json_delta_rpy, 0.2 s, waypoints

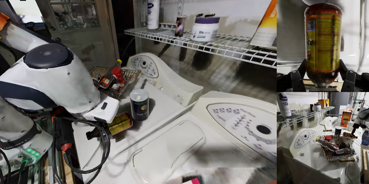R 309 -230 52, 15 19 -97, -10 -97 -21, 70. Camera 277 -535 440, 43 67 -61, 82 -57 -4

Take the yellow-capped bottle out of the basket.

{"arm": {"position": {"x": 6.6, "y": 6.2, "z": -10.8}, "rotation": {"roll": 0.5, "pitch": -2.1, "yaw": 0.5}, "grip": 0.34}}
